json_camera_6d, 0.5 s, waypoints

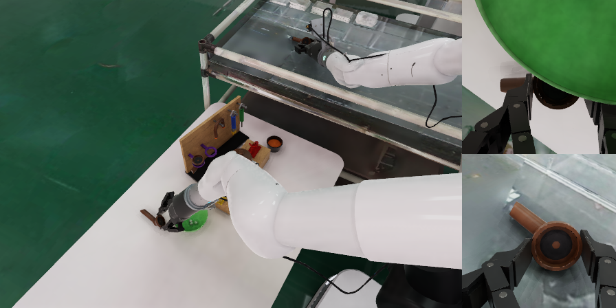R 305 -452 1246, -12 -52 85, 98 -21 1, 40. L -218 210 969, -54 42 73, 32 91 -28, 40. Camera 928, 0 -61 -79
{"right": {"position": [0.305, -0.452, 1.246], "rotation": [-0.177, -0.828, -0.532, 0.977, -0.213, 0.006], "gripper": 0.040}, "left": {"position": [-0.218, 0.210, 0.969], "rotation": [0.778, -0.080, 0.623, 0.317, 0.906, -0.281], "gripper": 0.040}}

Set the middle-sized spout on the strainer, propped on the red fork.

{"right": {"position": [0.307, -0.465, 1.230], "rotation": [-0.174, -0.829, -0.531, 0.978, -0.207, 0.002], "gripper": 0.036}, "left": {"position": [-0.220, 0.163, 0.931], "rotation": [0.786, -0.215, 0.579, 0.409, 0.884, -0.226], "gripper": 0.036}}
